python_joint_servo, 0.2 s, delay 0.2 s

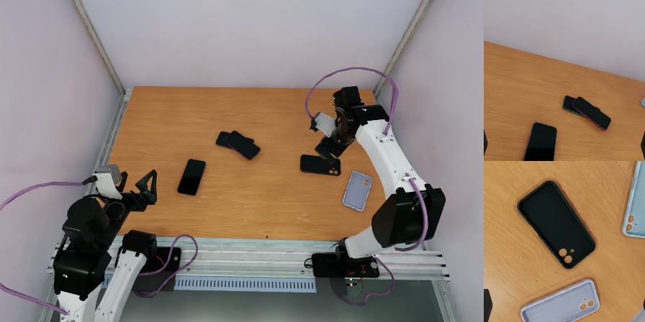R joints 8 85 81 -66 3 -41, 326 -261 201, 35 0 -94, 72 -64 27, 92. L joints -10 4 45 -51 1 -20, 139 280 307, 97 -19 -18, -12 -93 35, 92. Camera -197 4 928, 53 2 -85, 3 -100 0
right.servo_j([0.143, 1.484, 1.420, -1.154, 0.054, -0.714])
right.gripper.move(0.092)
left.servo_j([-0.182, 0.077, 0.788, -0.889, 0.017, -0.356])
left.gripper.move(0.092)

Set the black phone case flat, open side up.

right.servo_j([0.173, 1.804, 1.599, -1.234, 0.012, -1.110])
